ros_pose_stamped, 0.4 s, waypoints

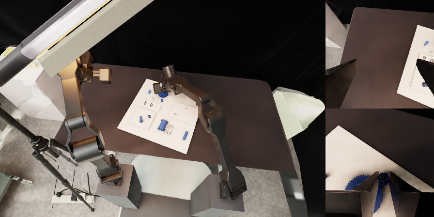R 540 66 38, 60 23 -77, 34 -94 -1, 12. L 335 376 282, 58 6 -82, 11 -99 0, 86. Camera -165 42 848, 56 3 -83, 11 -99 3
right_pose: {position: {x: 0.5402, y: 0.0658, z: 0.0381}, orientation: {x: -0.926, y: -0.162, z: -0.335, w: 0.064}}
right_gripper: {position: 0.0120}
left_pose: {position: {x: 0.3352, y: 0.3759, z: 0.2822}, orientation: {x: -0.951, y: -0.054, z: -0.304, w: 0.016}}
left_gripper: {position: 0.0860}

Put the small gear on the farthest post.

right_pose: {position: {x: 0.5404, y: 0.0659, z: 0.0306}, orientation: {x: -0.926, y: -0.161, z: -0.337, w: 0.064}}
right_gripper: {position: 0.0000}
left_pose: {position: {x: 0.3352, y: 0.3760, z: 0.2822}, orientation: {x: -0.951, y: -0.054, z: -0.303, w: 0.016}}
